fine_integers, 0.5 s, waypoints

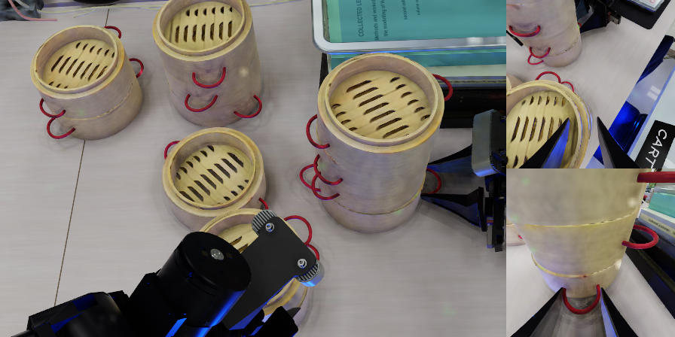R 386 -150 23, 18 94 -28, 98 -19 -2, 41. L 210 38 98, 42 -51 -75, -78 -63 0, 36. Camera 1 0 725, 50 10 -86, 3 -100 -9
38626,-15017,2349,-15815,-12884,-11626,4135,20982,3812,9824,24212,-11592,9182,3578

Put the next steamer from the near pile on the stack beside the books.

38633,-15021,2351,-15814,-12883,-11627,3308,21018,3810,9351,24084,-11611,9143,2946
